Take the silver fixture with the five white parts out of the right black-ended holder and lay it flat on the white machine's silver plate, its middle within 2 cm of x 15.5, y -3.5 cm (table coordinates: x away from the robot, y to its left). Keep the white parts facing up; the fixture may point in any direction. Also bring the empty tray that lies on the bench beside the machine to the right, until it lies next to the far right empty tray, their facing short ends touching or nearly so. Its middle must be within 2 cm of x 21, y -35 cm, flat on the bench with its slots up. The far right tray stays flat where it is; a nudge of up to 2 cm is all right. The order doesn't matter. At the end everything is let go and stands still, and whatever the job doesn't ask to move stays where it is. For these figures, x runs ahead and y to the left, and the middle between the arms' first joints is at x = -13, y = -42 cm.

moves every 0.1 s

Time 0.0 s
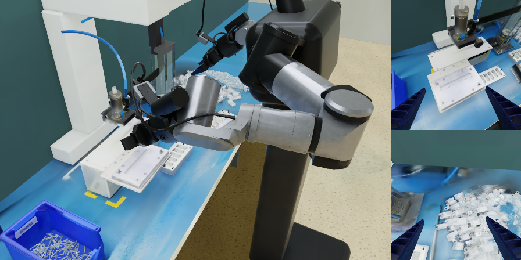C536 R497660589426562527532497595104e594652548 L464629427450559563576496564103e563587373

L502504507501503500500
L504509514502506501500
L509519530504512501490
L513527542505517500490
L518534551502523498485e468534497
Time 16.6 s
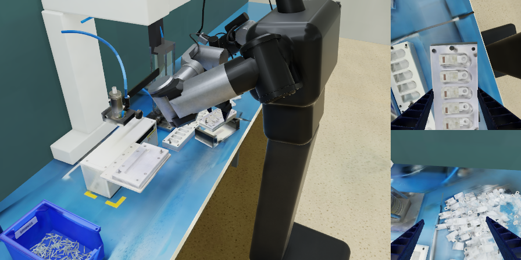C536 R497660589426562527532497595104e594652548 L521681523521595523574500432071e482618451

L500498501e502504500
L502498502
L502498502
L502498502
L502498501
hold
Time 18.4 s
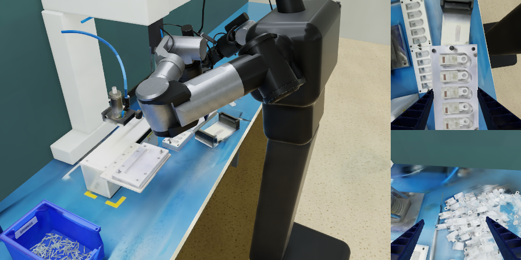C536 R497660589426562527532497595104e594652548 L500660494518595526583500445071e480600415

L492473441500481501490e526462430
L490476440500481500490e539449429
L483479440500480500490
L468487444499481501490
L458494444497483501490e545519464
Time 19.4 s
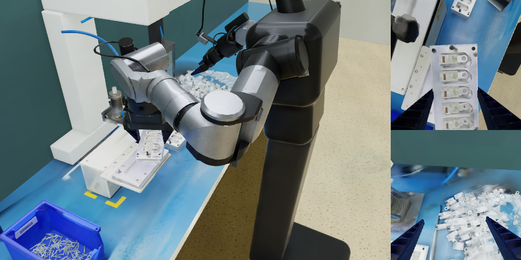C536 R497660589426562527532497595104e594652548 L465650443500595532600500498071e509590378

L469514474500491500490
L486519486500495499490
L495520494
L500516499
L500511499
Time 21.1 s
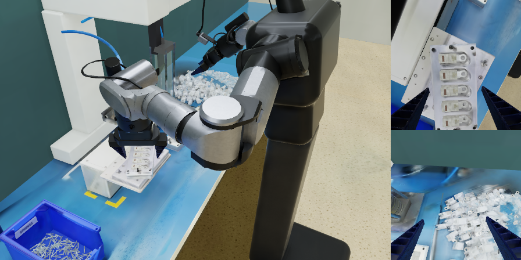C536 R497660589426562527532497595104e594652548 L460657438498595532600500504091e511592377

L502471489500497500500
L504462484500494500500
L503468486500494500500
L503478490500494500500
L503490495500496500500
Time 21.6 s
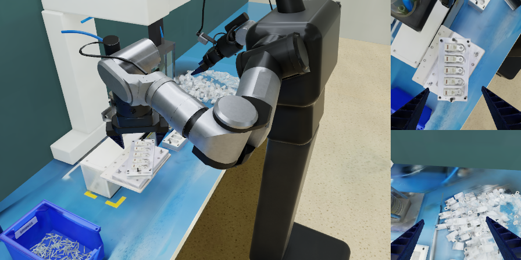C536 R497660589426562527532497595104e594652548 L461643432496595531599500513091e514590376

L501497498e503493498
Le502492499
hold
hold
hold
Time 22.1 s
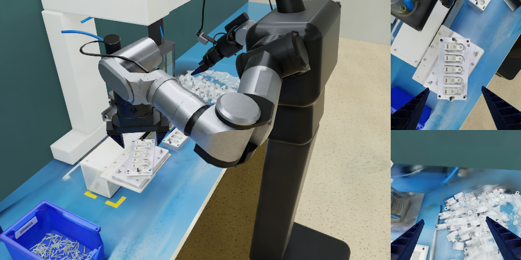C536 R497660589426562527532497595104e594652548 L461643432496595531599500513091e514589375

hold
hold
hold
hold
hold
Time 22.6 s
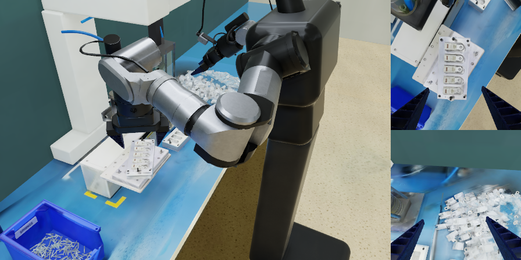C536 R497660589426562527532497595104e594652548 L461643432496595531599500513091e514589375

hold
hold
hold
hold
hold
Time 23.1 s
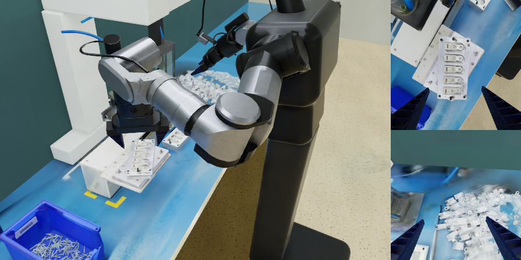C536 R497660589426562527532497595104e594652548 L461643432496595531599500513091e514589375

done
